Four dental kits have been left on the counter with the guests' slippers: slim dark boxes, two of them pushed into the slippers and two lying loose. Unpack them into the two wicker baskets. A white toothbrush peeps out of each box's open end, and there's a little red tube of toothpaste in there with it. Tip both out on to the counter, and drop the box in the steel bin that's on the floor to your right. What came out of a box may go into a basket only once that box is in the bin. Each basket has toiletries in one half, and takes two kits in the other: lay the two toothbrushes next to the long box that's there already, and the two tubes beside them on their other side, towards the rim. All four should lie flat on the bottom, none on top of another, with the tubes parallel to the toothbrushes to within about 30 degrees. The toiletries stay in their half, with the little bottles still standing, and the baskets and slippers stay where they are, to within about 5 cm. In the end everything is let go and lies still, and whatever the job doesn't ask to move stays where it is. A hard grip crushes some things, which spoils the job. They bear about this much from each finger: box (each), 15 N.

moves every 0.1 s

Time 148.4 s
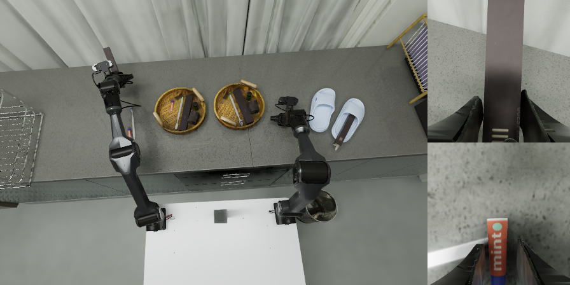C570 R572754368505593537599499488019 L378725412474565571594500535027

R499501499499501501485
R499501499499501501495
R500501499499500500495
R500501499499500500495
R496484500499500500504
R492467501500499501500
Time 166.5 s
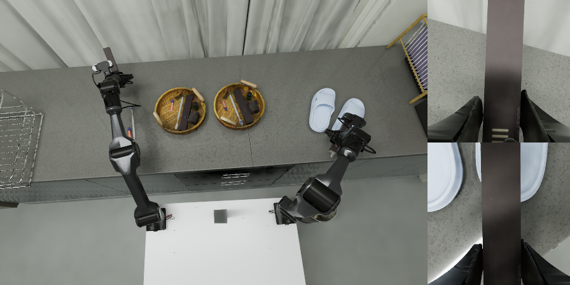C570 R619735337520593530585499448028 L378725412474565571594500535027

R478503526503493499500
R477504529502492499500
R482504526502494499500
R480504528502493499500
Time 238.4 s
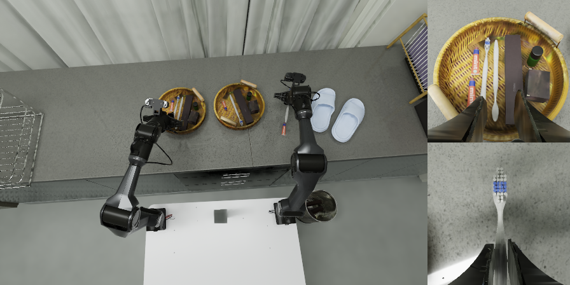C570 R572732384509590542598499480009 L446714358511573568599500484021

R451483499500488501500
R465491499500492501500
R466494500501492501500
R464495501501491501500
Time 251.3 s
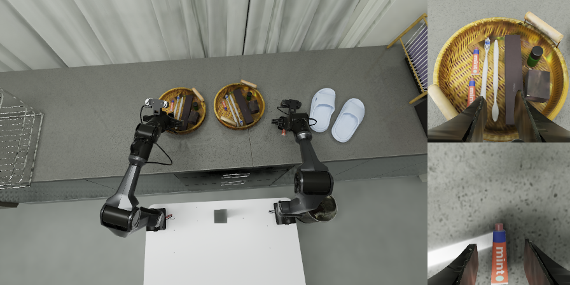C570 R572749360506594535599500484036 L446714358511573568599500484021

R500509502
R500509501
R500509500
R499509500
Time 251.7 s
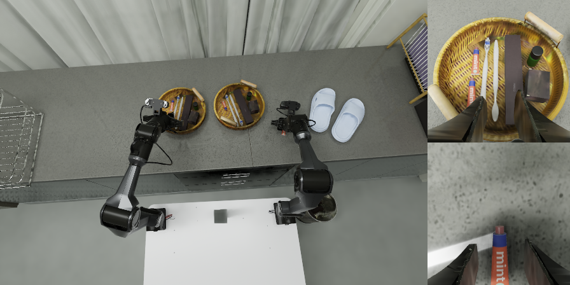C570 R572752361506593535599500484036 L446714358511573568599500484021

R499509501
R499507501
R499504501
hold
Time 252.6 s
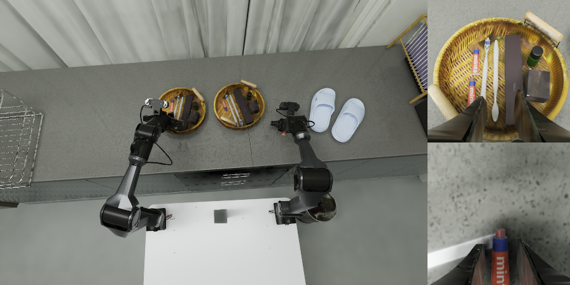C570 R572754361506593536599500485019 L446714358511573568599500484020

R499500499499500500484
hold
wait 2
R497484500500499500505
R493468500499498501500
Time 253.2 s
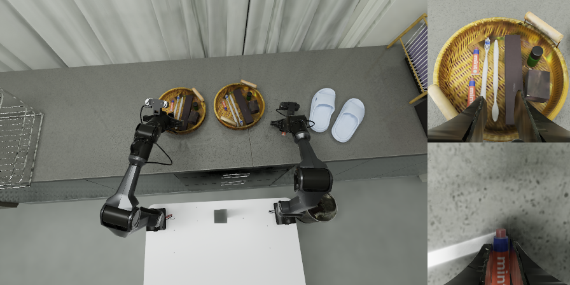C570 R571753361506594534599500484012 L446714358511573568599500484020

R485452503500496502500
R478440505501494504500
R468449506501492506500
R462461506500490507500
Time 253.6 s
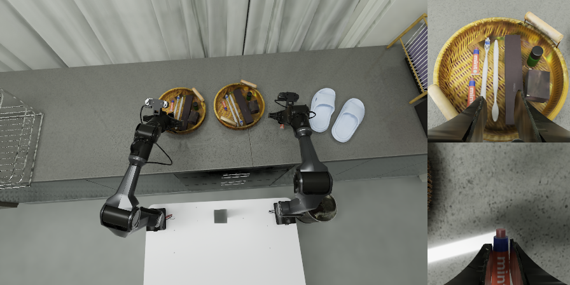C570 R565738364500594535599504490012 L446714358511573568599500484020

R468476504500492506500
R466486505500491507500
R463493508500490508500
R471495506500492506500
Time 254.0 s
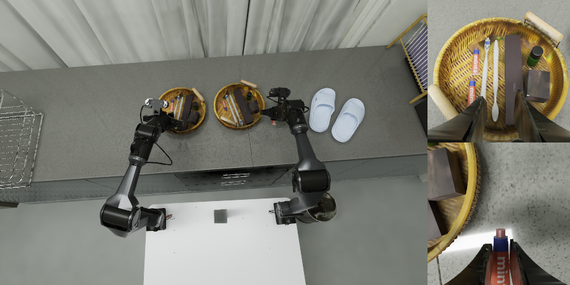C570 R554734365491594534599510499012 L446714358511573568599500484020

R467495507500492507500
R462495508501491508500
R470494506501493507500
R467494507501491508500
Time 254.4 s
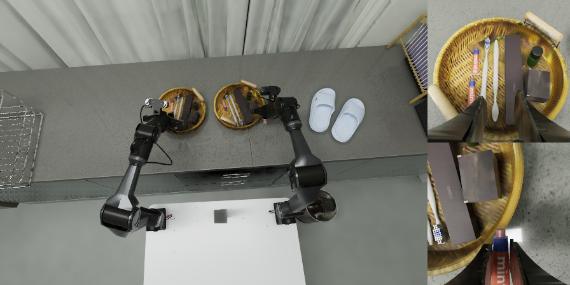C570 R544735368483593532598516507012 L446714358511573568599500484020

R462493509501490509500
R470493507501492507500
R466492506501491508500
R461491507501490509500
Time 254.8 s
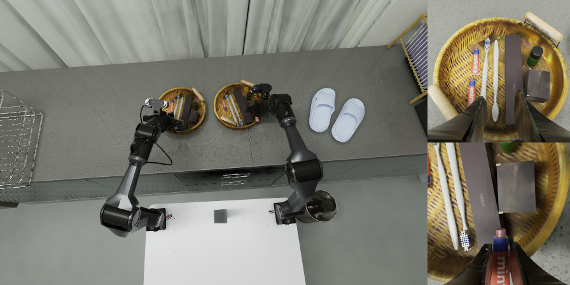C570 R535735370474592530596522515012 L446714358511573568599500484020

R469490505502492508500
R465490505501492508500
R460489506501490509500
R468489505502492508500
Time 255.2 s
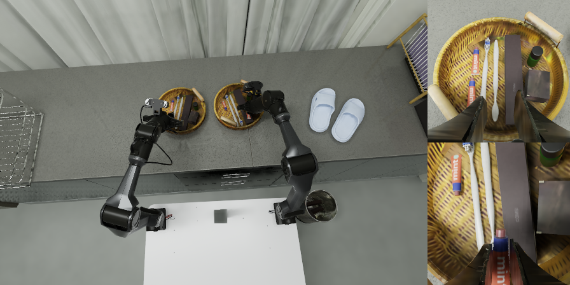C570 R525736373466590527593528522012 L446714358511573568599500484020

R468489504502492508500
R469488503502492508500
R470486504502493509500
R475486501501494508500
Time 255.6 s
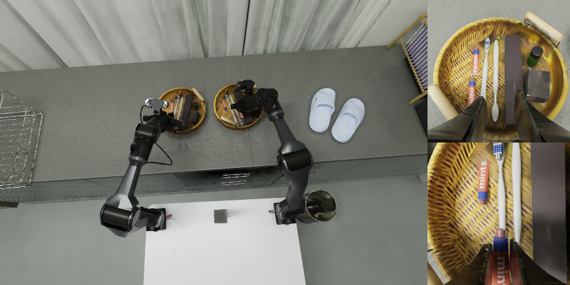C570 R517737375460589524590533529012 L446714358511573568599500484020

R478488500501495507500
R481489499500495506500
R483489499500495505500
R484489499500496505500
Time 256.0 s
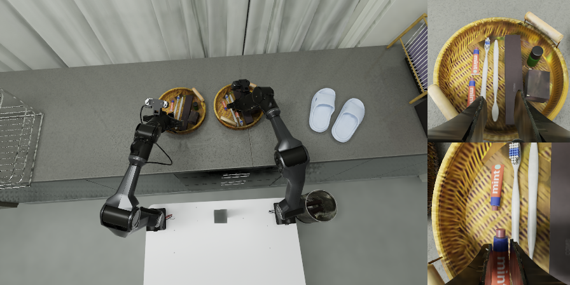C570 R513738376458588521588535531012 L446714358511573568599500484020

R485488498500496505500
R485488498501496505500
R485488497500496506500
R487486497501497505500
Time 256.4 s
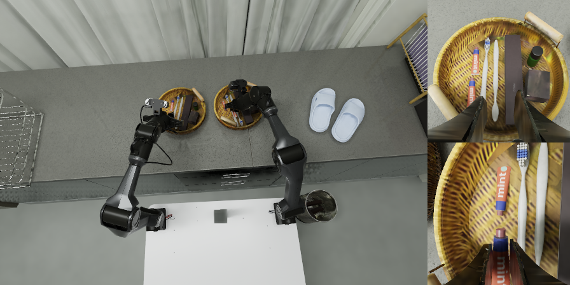C570 R510740377457588519587536532012 L446714358511573568599500484020

R490484496501498505500
R492483496502498505500
R493483496502498505500
R493482496502498505500
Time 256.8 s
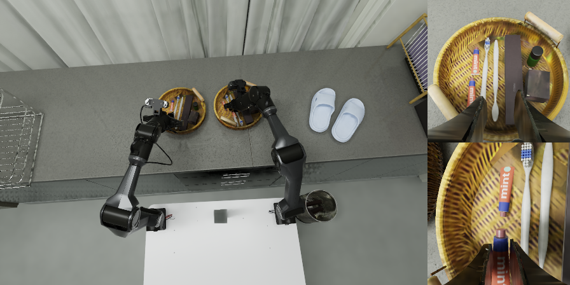C570 R509740377456588518587537533012 L446714358511573568599500484020

R493483496502498505500
R495484496502499504500
R497487497
R499491498
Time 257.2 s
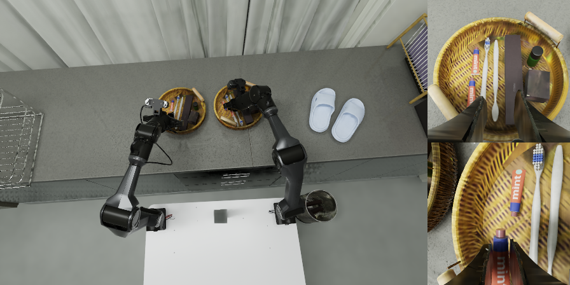C570 R508737376453586519585539534012 L446714358511573568599500484020

R500497499
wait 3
R498513499497500498500
R496522497494500497500
R495527496493500497500
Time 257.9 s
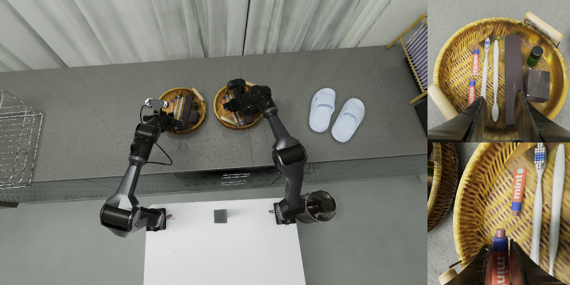C570 R507738376453586518585540534012 L446714358511573568599500484020

R496524497494500497500
R498522498495500497500
R500521499496501497500
R500520499497501497500
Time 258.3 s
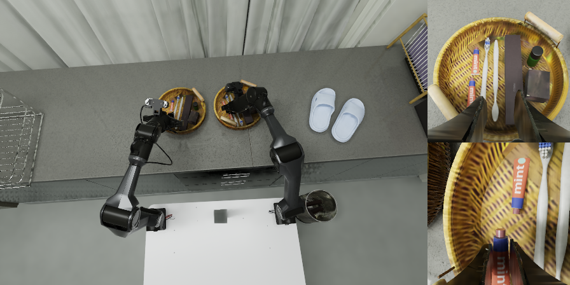C570 R506743374454588513586540532012 L446714358511573568599500484020

R501519499497501497500
R500518501498501498500
R500517501
R500517501
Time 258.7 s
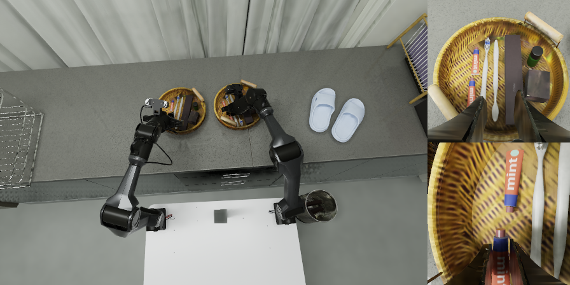C570 R506747374455589512586540531012 L446714358511573568599500484020

R500516501499500498500
R500513501
R499510501
R499507501
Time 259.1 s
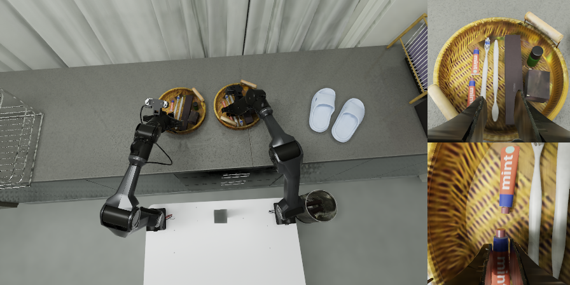C570 R506749374456589511587539530012 L446714358511573568599500484020

R499507501
R500506501
R500506501
R500505501
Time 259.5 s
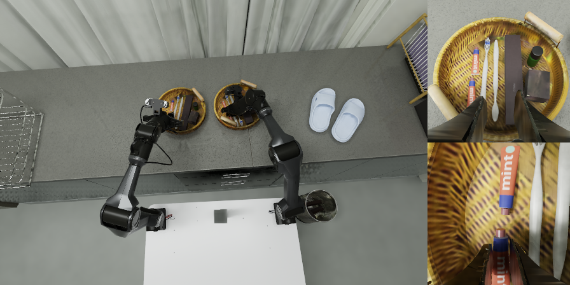C570 R506750374456589511587539530012 L446714358511573568599500484020

R500504501
R501502500
hold
hold
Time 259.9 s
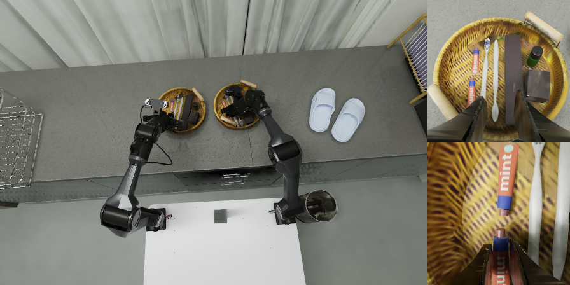C570 R506750374456589511587539531012 L446714358511573568599500484020

hold
R500500500500500500514
R500500500500500500507
hold
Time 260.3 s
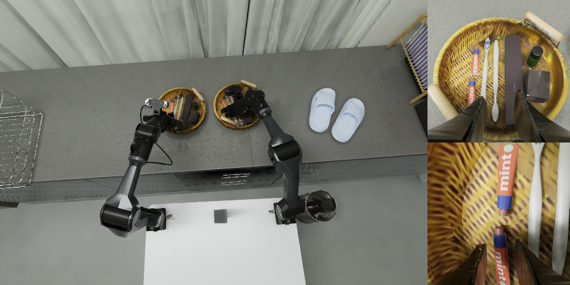C570 R506750374456589511587539531021 L446714358511573568599500484020

hold
hold
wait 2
R504482500502500501500
R507465500505500501500
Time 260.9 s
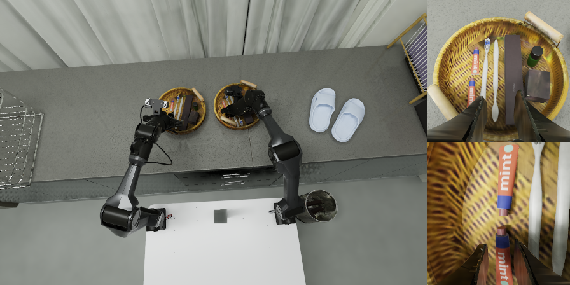C570 R506749374456589512587539531020 L446714358511573568599500484020

R512446496511501500500
R517433493516503498500
R521430490518504497500
R522434490519505496500
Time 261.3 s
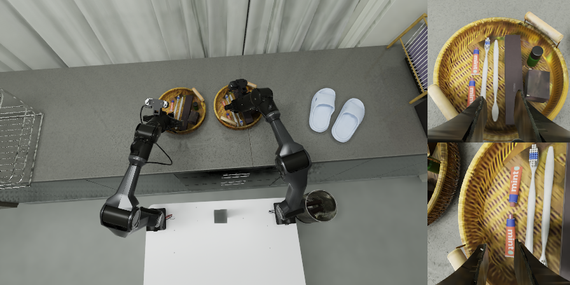C570 R511728372458586527588532536020 L446714358511573568599500484020

R523449490520505494500
R525462491521506492500
R523477494520506491500
R520486498518505492500
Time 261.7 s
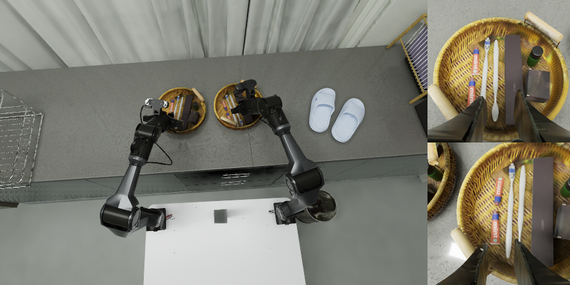C570 R519716367466582546591517538020 L446714358511573568599500484020

R517492501515505494500
R513494504512504495500
R511496505511503496500
R510496506511503496500
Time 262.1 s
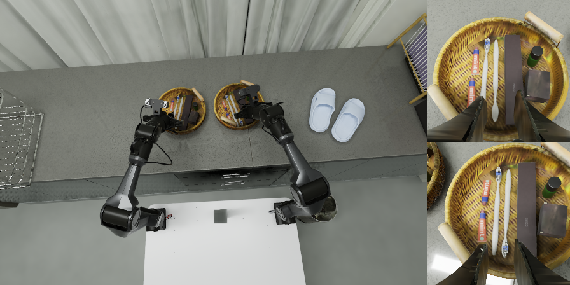C570 R523715364471579555592508537020 L446714358511573568599500484020

R509497507510503497500
R509497507510503497500
R508497507510503496500
R507497508509502497500
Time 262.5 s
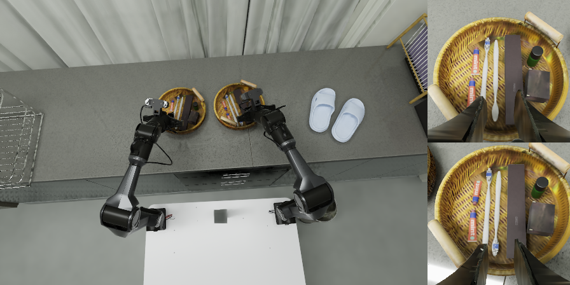C570 R525715363475576560593503536020 L446714358511573568599500484020

R504496510507502498500
R502496511506501499500
R501497511505501499500
R500497511505501499500
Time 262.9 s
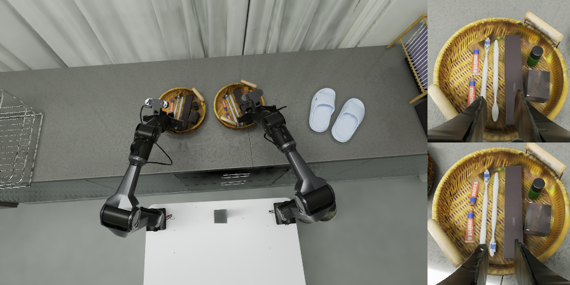C570 R526715363475575562593501536020 L446714358511573568599500484020

R500498511504501499500
R500498511504501499500
R500498509503501500500
R500500507
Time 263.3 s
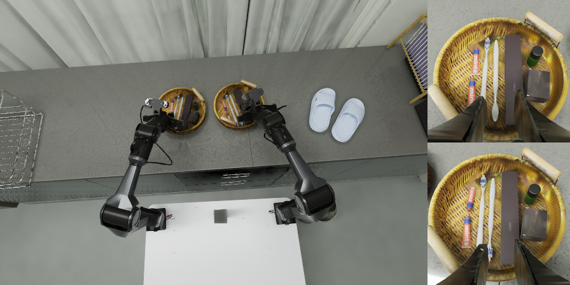C570 R526714365476573564594500535020 L446714358511573568599500484020

R499500505
R499500503
hold
hold
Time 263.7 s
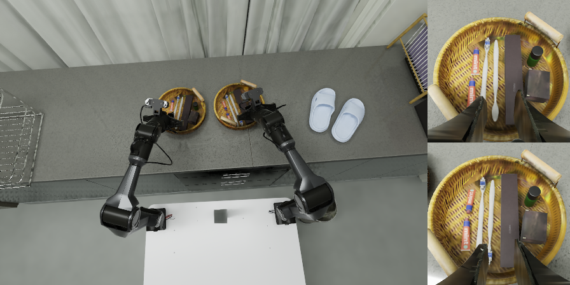C570 R526714366476573564594500535020 L446714358511573568599500484020

hold
hold
R500499500500500500540 L500500500500500500540
R500500500500500500540 L500500500500500500540
R500500500500500500540 L500500500500500500540
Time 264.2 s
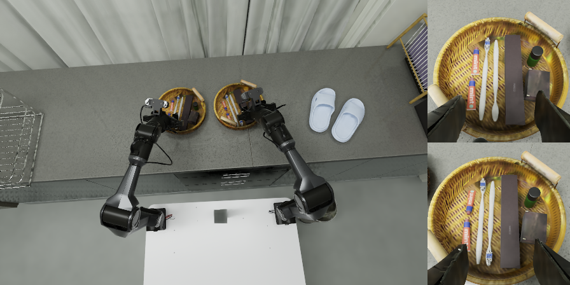C570 R526714366476572565594500535058 L446714358511573568599500484060

R500500499500500500529 L500500500500500500525
R500500499500500500516 L500500500500500500513
R500500500500500500506
R501500500
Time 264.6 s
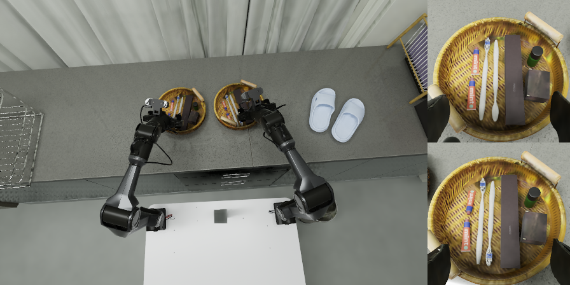C570 R526714366476572565594500535080 L446714358511573568599500484079

R501500500
R500500499
hold
hold
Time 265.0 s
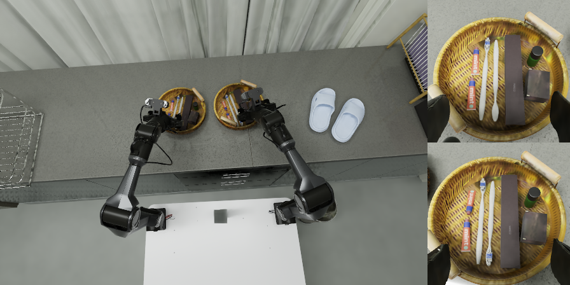C570 R526714366476572565594500535080 L446714358511573568599500484079

hold
hold
hold
hold
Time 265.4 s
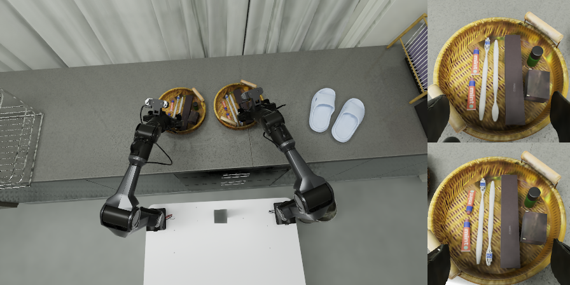C570 R526714366476573565594500535080 L446714358511573568599500484079

hold
hold
hold
hold
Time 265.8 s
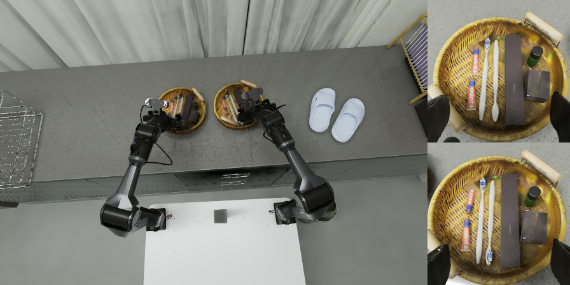C570 R526714366476573564594500535080 L446714358511573568599500484079

done
